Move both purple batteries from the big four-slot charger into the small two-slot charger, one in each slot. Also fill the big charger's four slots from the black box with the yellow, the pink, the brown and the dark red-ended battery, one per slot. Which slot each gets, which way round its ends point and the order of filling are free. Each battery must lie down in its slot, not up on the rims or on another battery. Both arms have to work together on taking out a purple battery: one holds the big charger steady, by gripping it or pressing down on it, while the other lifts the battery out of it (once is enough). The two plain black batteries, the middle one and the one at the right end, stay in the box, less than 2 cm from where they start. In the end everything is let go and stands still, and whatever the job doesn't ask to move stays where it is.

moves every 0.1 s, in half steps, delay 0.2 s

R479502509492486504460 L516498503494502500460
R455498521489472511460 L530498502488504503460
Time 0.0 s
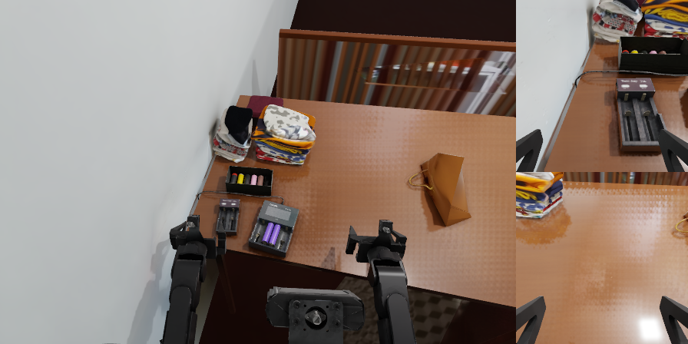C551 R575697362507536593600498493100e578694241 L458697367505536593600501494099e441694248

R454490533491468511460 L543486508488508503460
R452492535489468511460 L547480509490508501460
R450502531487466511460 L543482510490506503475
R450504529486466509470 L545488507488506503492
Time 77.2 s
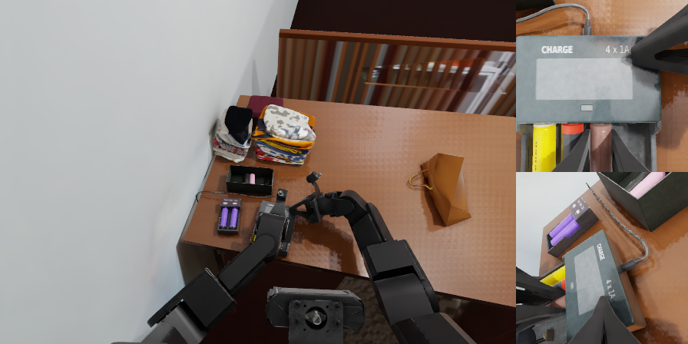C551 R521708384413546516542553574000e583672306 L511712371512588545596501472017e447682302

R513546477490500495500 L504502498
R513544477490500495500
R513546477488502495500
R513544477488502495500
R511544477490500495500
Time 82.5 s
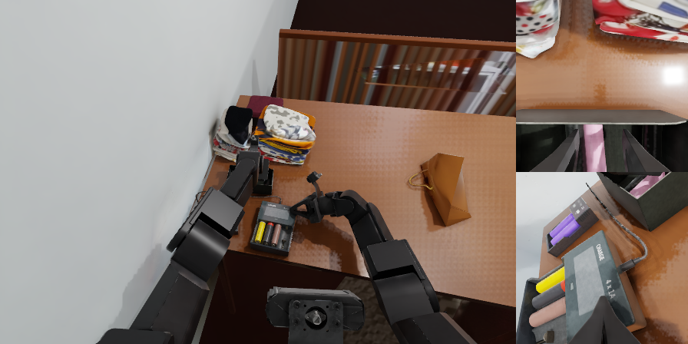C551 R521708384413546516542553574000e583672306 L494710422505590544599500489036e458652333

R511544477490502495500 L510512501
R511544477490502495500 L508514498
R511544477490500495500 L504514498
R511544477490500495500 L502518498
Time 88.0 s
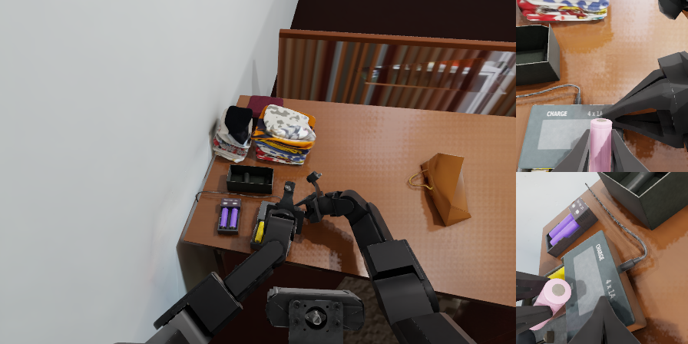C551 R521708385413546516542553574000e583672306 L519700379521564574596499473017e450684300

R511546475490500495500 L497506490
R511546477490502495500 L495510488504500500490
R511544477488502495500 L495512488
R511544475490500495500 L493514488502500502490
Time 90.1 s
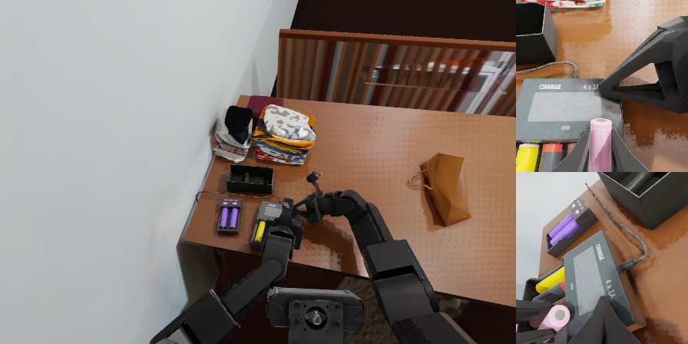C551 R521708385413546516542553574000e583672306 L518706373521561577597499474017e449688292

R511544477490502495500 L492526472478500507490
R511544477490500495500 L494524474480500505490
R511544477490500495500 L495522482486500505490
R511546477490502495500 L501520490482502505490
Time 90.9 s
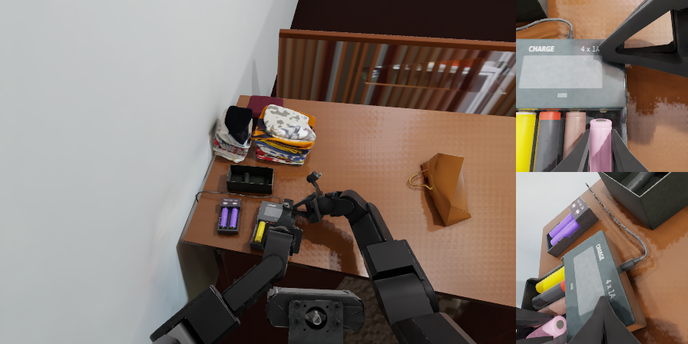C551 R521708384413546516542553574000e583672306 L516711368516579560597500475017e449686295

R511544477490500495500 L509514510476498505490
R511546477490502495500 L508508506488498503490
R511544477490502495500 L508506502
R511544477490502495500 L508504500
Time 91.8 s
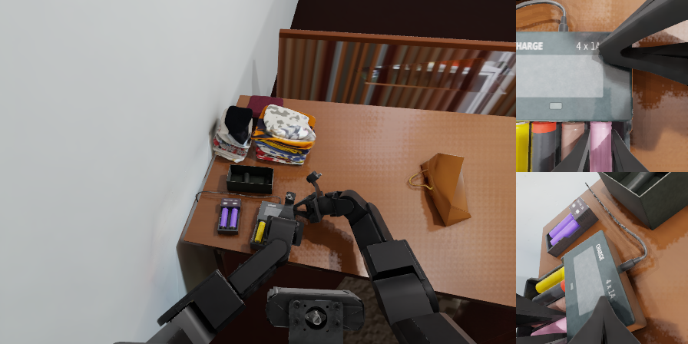C551 R521708384413546516542553574000e583672306 L517713369511588546597501475017e452683302

R511544477490500495500 L504504500
R511546477490500495500 L502504500498500498514
R511544477490500495500 L500504500498500500506
R511544477490500495500 L500498502
R511546477488500495500 L498490508
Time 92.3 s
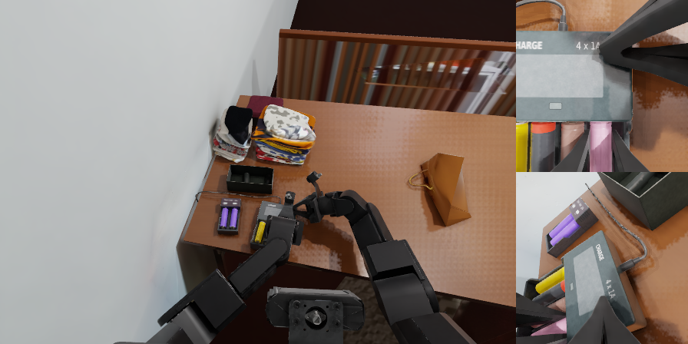C551 R521708385413546516542553574000e583672306 L517713369512588546597500475017e452683302

R505520488490502495500 L498462504510500497500
R500494500490502495500 L498430504522500495500
R512468497494500498500 L490418497530502492500e464498496
R524446495 L477428489533504490500e449502485
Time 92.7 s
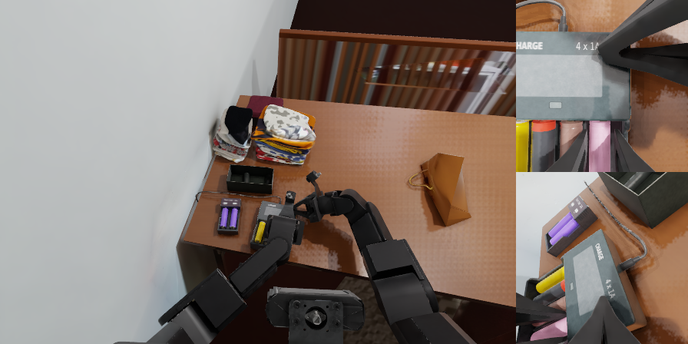C551 R521708385414549515543554572000e583672306 L518710369512587547597500476022e452683302

R536444500 L463454488528502494518
R540456502506504502500 L473474486516500497518
R536472498 L487480489512502497511
R526480494 L488480495510502497500
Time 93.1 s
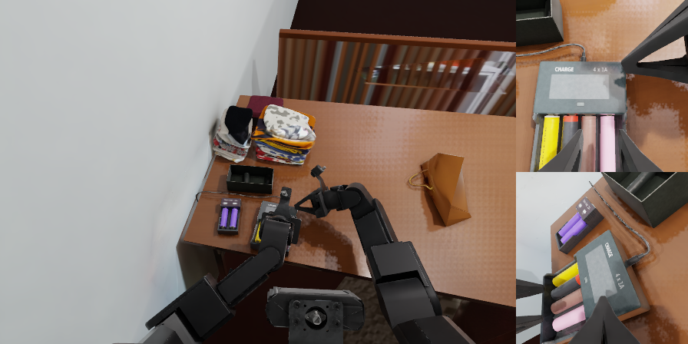C551 R526701383415550512543556571000e584673304 L515699368517577562597499475034e446683300

R520484497e530490496 L484488495508500500500
R518484501e534486498 L486490495508500500500
R520494495504498494500 L488490495506500500500
R512484499 L486490495506500500500
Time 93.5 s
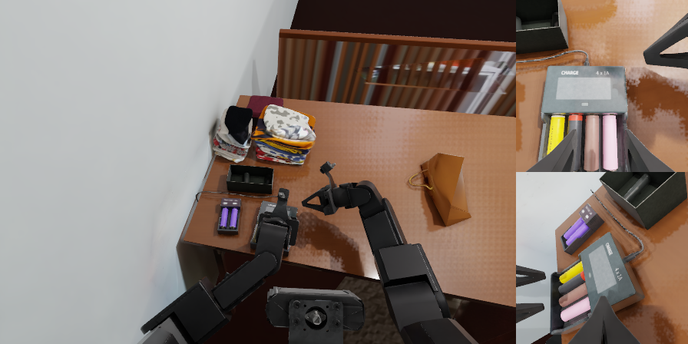C551 R530697383414549514544557570000e588673302 L513696368519572566597499474039e444684298

R510482499 L486490497508500500500
R514484499 L486492495506500500500
R510488501e524486503 L488494495
R504490502e520486505 L490494499
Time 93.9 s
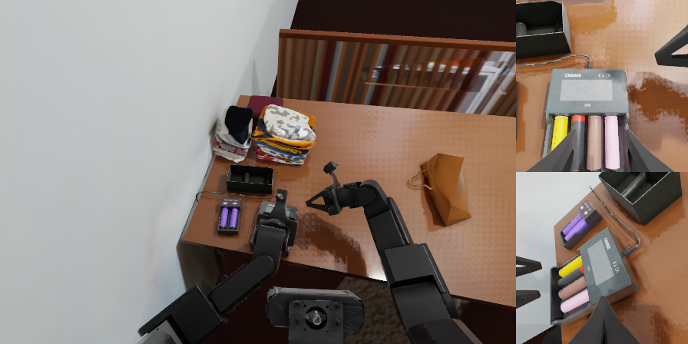C551 R533696382415550514544556570000e592672302 L512695367519570569597499474039e442684297

R504500498 L492496498
R500492502 L492496498
R498492502 L492496498
R498492502 L490496501
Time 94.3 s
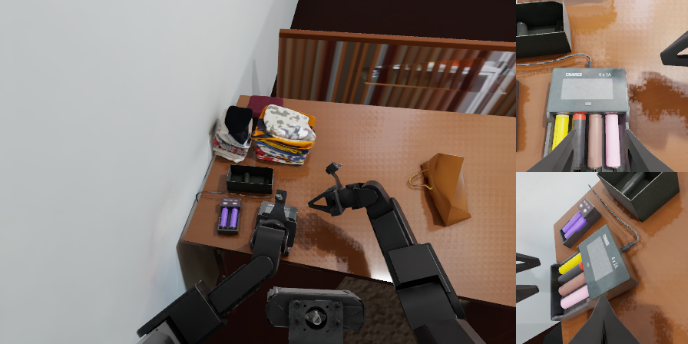C551 R534696382415551514545556570000e594671301 L512694367520570569596499474039e442684297

R500492502 L494498498
R502494502
R502496502
hold
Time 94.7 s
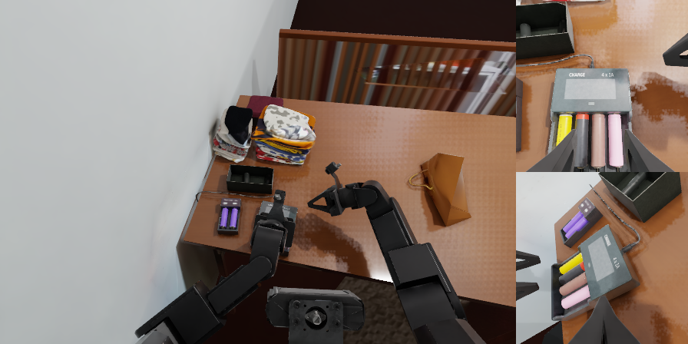C551 R534696381415551514544555571000e594671301 L511694367519569569597499474039e441684296

hold
hold
hold
hold
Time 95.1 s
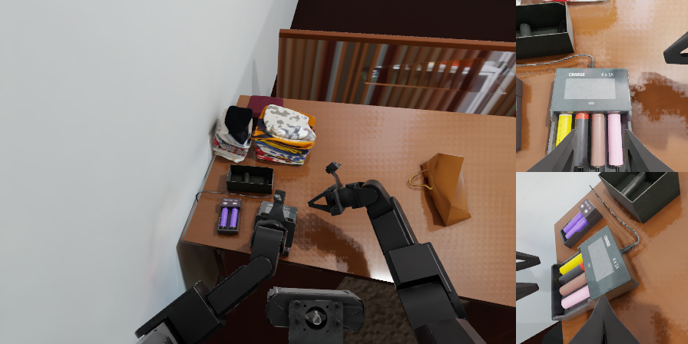C551 R534696382415551514544555571000e594671301 L511694367519569569597499474039e441684296

hold
hold
hold
hold
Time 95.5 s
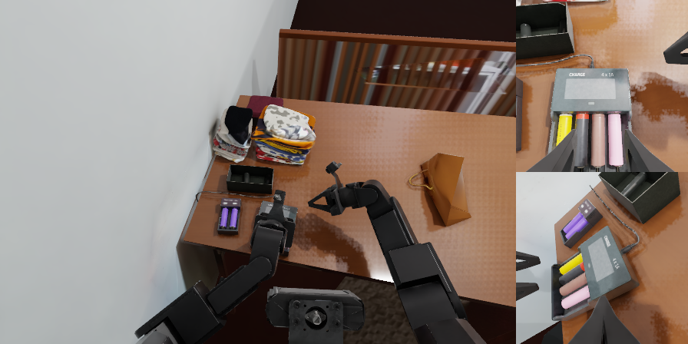C551 R534696382415551514544555571000e594671301 L511694367519569570597499474039e441684296

hold
hold
hold
hold
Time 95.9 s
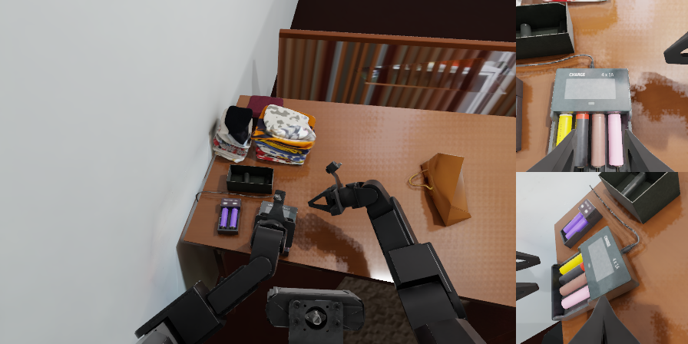C551 R534696382415551514544555571000e594671301 L511694367519569570597499474039e441684296

done
